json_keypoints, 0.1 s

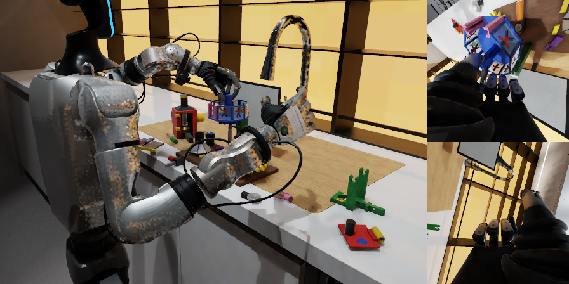R 315 -231 232, 60 75 27, -69 66 -30, 52, tips -10 -63 143, -9 -129 145, 3 -82 91, 19 -84 92, 32 -91 85. L 355 -28 191, -13 -72 -68, 98 -17 -1, 15, tips -1 88 136, -1 118 138, 6 89 85, 19 95 84, 32 100 78. Camera -221 -670 378, 60 73 -33, 77 -64 0
{"right": {"points": [243.7, -321.6, 199.0, 340.2, -254.7, 242.6, 290.4, -207.6, 221.3], "thumb": [-10.0, -62.9, 143.4], "index": [-9.2, -129.4, 145.1], "middle": [3.4, -82.2, 91.1], "ring": [18.7, -84.1, 91.9], "little": [32.0, -91.0, 84.5]}, "left": {"points": [371.0, 58.2, 273.0, 371.9, -31.3, 191.2, 337.6, -25.2, 191.6], "thumb": [-0.9, 87.9, 135.6], "index": [-0.8, 118.2, 138.0], "middle": [5.8, 88.7, 85.2], "ring": [18.9, 95.2, 84.4], "little": [32.3, 100.0, 78.3]}}

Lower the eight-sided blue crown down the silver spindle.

{"right": {"points": [240.6, -329.4, 205.0, 340.9, -266.9, 248.5, 290.7, -215.4, 223.5], "thumb": [-9.9, -63.0, 143.4], "index": [-8.9, -128.6, 145.1]}, "left": {"points": [373.4, 57.8, 275.2, 369.9, -28.3, 191.1, 350.2, -25.3, 191.2], "thumb": [-1.0, 87.7, 135.8]}}
